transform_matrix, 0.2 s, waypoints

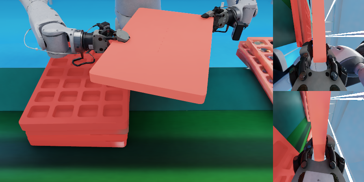R 378 -23 229, 2 100 -2, 0 2 100, 31. L 206 271 226, 51 -86 4, -1 4 100, 34. Camera 1075 10 602, -76 0 -64, 0 100 0
right matrix: -1.000 0.001 0.022 0.378 0.022 0.016 1.000 -0.023 0.001 1.000 -0.016 0.229; gripper: 0.031
left matrix: 0.860 -0.014 0.510 0.206 0.510 0.041 -0.859 0.271 -0.009 0.999 0.043 0.226; gripper: 0.034

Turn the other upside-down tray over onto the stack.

right matrix: -1.000 -0.002 0.024 0.380 0.024 0.014 1.000 -0.025 -0.002 1.000 -0.014 0.229; gripper: 0.000
left matrix: 0.855 -0.012 0.519 0.204 0.519 0.031 -0.854 0.275 -0.006 0.999 0.033 0.226; gripper: 0.073
